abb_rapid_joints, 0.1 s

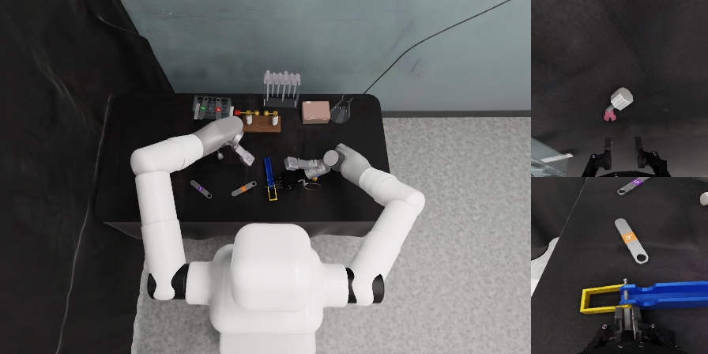R joints 77 37 -119 -69 61 -16 51, 387 -51 27, -19 80 -57, 98 17 -9, 12. L joints -103 13 140 -70 -18 28 -59, 525 229 63, 18 38 -91, -91 42 -1, 29. Camera -6 10 1245, 33 -1 -94, 2 -100 1
T_ROB_R: MoveAbsJ [76.6,37.1,-118.7,-69.5,61.5,-16.1,51.1], vmax, fine, tool0;
T_ROB_R: g_MoveTo 11.8;
T_ROB_L: MoveAbsJ [-103.1,13.2,139.5,-69.8,-18.2,27.6,-59.4], vmax, fine, tool0;
T_ROB_L: g_MoveTo 28.5;

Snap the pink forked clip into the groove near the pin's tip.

T_ROB_R: g_MoveTo 0.0;
T_ROB_L: MoveAbsJ [-101.5,12.8,138.9,-66.8,-17.2,25.8,-59.6], vmax, fine, tool0;
T_ROB_L: g_MoveTo 29.7;
